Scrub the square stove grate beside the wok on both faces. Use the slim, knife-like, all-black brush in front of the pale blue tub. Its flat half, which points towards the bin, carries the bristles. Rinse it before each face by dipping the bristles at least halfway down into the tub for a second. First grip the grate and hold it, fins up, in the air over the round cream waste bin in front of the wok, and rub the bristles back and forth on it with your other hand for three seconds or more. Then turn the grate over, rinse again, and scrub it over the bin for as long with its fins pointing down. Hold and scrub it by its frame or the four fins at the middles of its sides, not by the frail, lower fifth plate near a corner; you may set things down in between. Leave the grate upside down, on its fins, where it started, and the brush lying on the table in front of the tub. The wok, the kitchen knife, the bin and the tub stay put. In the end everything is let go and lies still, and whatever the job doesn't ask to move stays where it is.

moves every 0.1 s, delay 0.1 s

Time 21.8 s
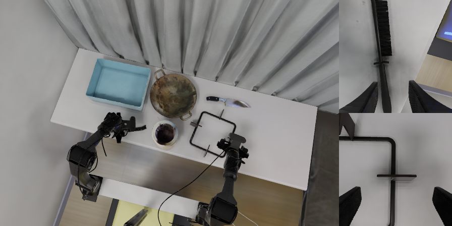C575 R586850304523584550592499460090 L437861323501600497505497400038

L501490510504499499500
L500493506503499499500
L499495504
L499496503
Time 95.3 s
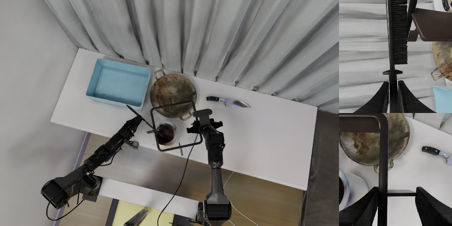C575 R541810324488584553598502519046 L468799327567507574492600498011

R522507495498502498490 L466475528505488495490
R516509495497500498490 L477476520505492495490
R516511494497500497490 L475475518505492495490
R517512493496500497490 L471475519505490495490
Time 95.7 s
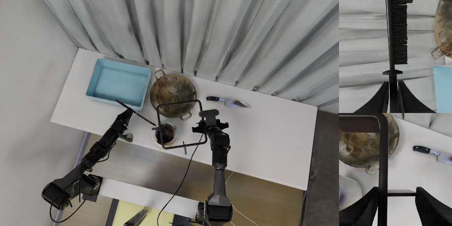C575 R548808324491583555599502513046 L457799336556507582492600497011

R520512492496500497490 L465475522505488495490
R515511494496499497490 L475476517505491495490
R516511494496499497490 L474479517504491496490
R517512493496500498490 L470483520502490497490
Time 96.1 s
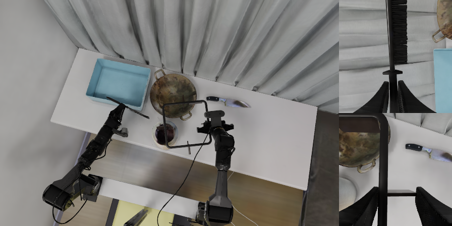C575 R553808323493583555600501510046 L449798341547508588493600495011

R521512492496501498490 L463485524500488498490
R525512491495502498490 L465494525496488498490
R527512491495502498490 L470503525491489499490
R521512492495501498490 L480504520492492499490
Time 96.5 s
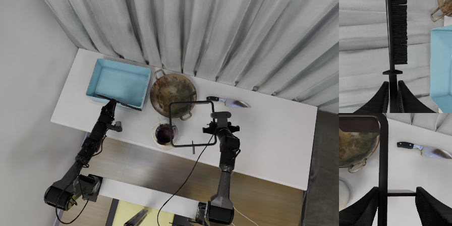C575 R561808321497584555600501504046 L437800347535514593492599488011

R523512492495501498490 L485510518489494500490
R526512492495502498490 L489514517486495500490
R532513491495503498490 L493520515483495500490
R534514492496503498490 L497523511481496501490
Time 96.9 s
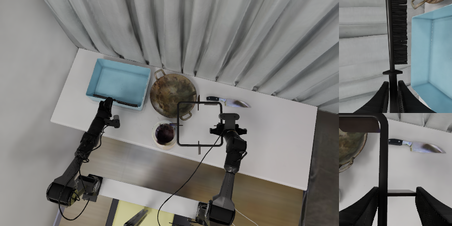C575 R570808319501584554600501497046 L432808351528533590490595469011

R534518493495503499490 L502523507481498502490
R532522493495503499490 L505523504481499502490
R530528494495504499490 L508522500480500502490
R529532494495504499490 L511522496480501502490
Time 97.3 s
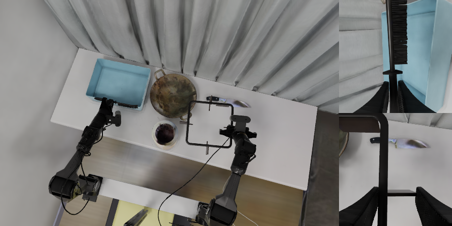C575 R581809317506584554599501489046 L431820351523556579487583445011

R525539494495504500490 L512521493480501503490
R521544493495504500490 L511521490480501503490
R515547492495504500490 L510520487479500503490
R511549492495504500490 L508519485479500504490
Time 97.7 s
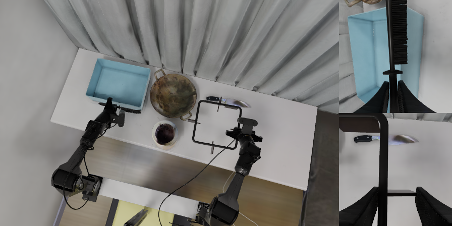C575 R590817315511584553598501480046 L434830347521576562483565426011

R507550492495504500490 L508517482478500505490
R505550492495504500490 L507516479478500505490
R502550491495505500490 L506516476478500506490
R500550490494505500490 L504517474477500506490
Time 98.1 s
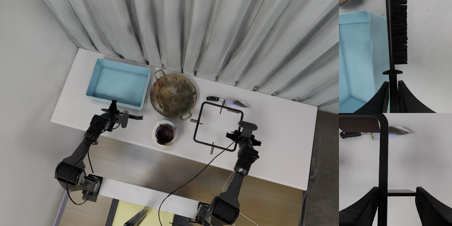C575 R593830313514585551596502470046 L436838340515591538477541412011

R498551490494504500490 L504519473476499507490
R496551490494504499490 L503521471476499508490
R494548491495502499490 L502527473478499507490
R494545491495502498490 L501532476480500507490
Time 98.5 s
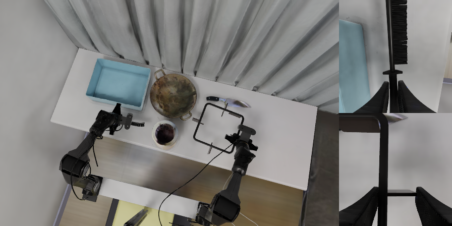C575 R593840310518585549592503461046 L437845334509598518475520405011

R495538492495500498490 L500530480484500506490
R495534494495498498490 L499529485489500504490
R496531495495496497490 L498526488492499503490
R495529495495495497490 L498525490494499502490
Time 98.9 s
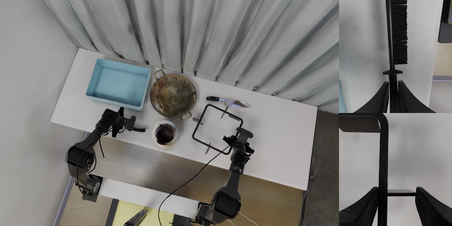C575 R593849309520586548589504455046 L437857330504600504474505404011

R495526495495495497490 L498522491495499502490
R495524495494494497490 L498517491496499502490
R495522495494494497490 L498513491496499502490
R495519495494494497490 L498507491497499502490
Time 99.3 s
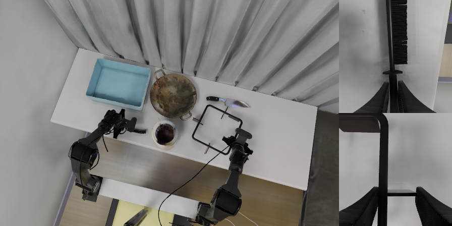C575 R593853309521586547589503454046 L437865329503600503474503403011

R494520495495494498490 L498506491497500502490
R494521495495493498490 L498505491497500501490
R494522495495493497490 L497506492496500502490
R494523494494493497490 L497507492496500502490
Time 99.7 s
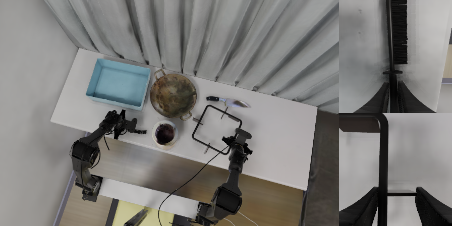C575 R593855309521586547589503454046 L438867329503600503475504403011

R495523494495493497490 L497507492496500502490
R494521494495493498490 L497504492497500501490
R494518494495493497490 L497501492497500501490
R494515494494493498490 L497499492497500502490
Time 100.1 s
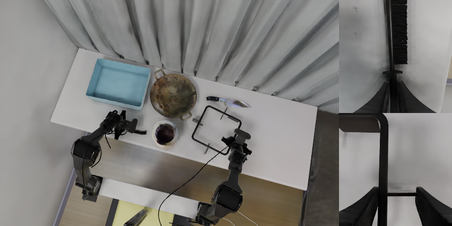C575 R593858309521586547589503454046 L438870329503600503475503403011

R494514494494493498490 L497498492496500502490
R494514494494493498490 L497498492496500502490
R494513494494493497490 L497498492496500502490
R495511494495494498490 L497498493497500501490
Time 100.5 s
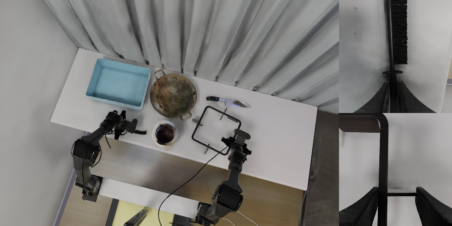C575 R593859309521586547589503455046 L438870329503600503475504403011

R496508495497496498490 L498498493
R497505497498498499490 L498498495
R498504498 L499498497
R498504498 L500498498
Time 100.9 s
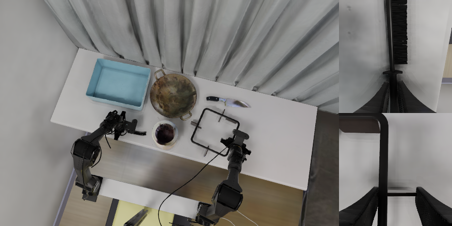C575 R592860308521587545591500458046 L437870328502600500475501403011

R499503498
R499503498
R500502499
R500502499
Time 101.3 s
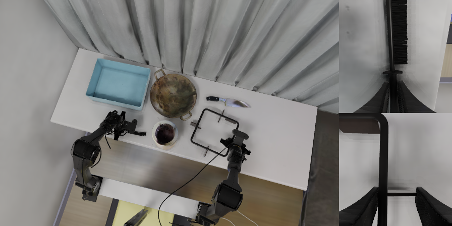C575 R592860308521587545591500458046 L437869327502600500475501403011

hold
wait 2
R500501499499499500531 L500501501500500500528
R500501499499499500531 L500500501500500500528
R500501499500499500526 L500500501500500500521
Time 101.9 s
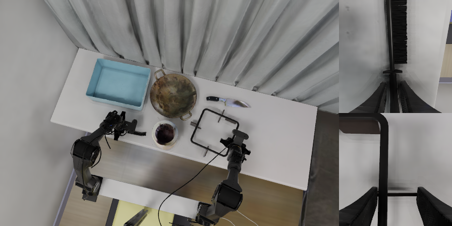C575 R592860308521587545591500458059 L437869327502600500475501403026

R499502498499499501507
R498502498
R498502498
R498503498
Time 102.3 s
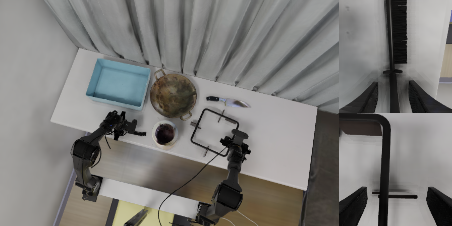C575 R592860309521586546592499460075 L437869327502600500475501403038

R498494498 L500492500
R499485498 L500483500
R499468498 L500468500
R500454499 L500455501
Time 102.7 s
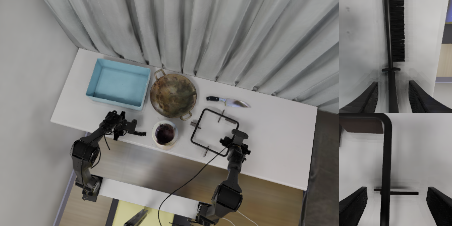C575 R591858308519587545592500460075 L437867327502600499475500403038

R501447499 L500449500
R501447498 L499447499
R501465497 L499465499
R501482496 L499482499
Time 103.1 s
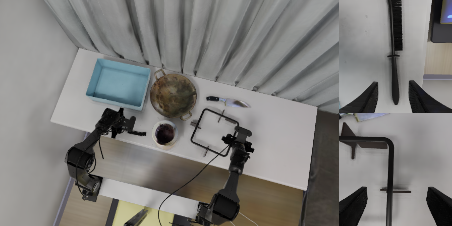C575 R591842309520587546592500460075 L437851327502600500474501403038

R501495497 L499495500
R502498498 L499499501
R502498499 L499499502
R502498499 L499499502
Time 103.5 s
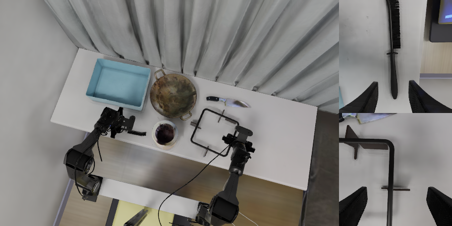C575 R591840308519587545592500460075 L437848327502600500474500403038

R502498499
R502498500
hold
hold
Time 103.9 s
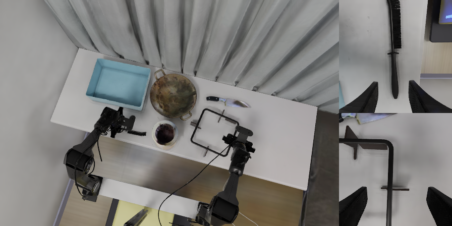C575 R591840308520587545592500460075 L437848327502600500474500403038

hold
hold
hold
hold
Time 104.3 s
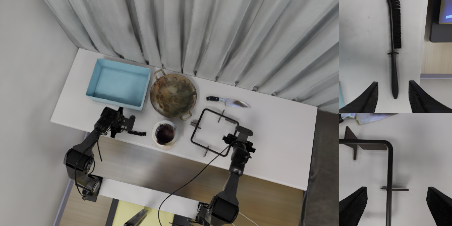C575 R591840308520587545591500460075 L437848327502600500475500403038

hold
hold
hold
hold
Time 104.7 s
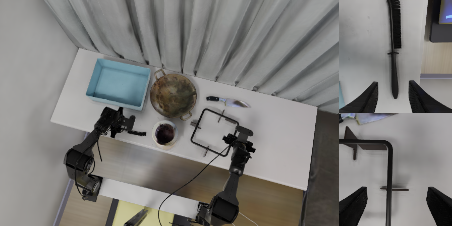C575 R591840308520587545591500460075 L437848327502600500475500403038

hold
hold
hold
hold
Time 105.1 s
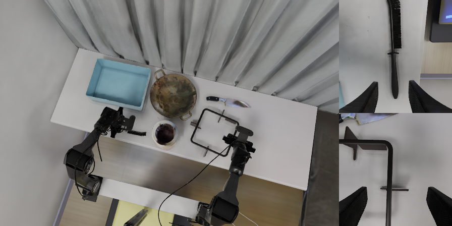C575 R591840308520587545591500460075 L437848327502600500475500403038

done
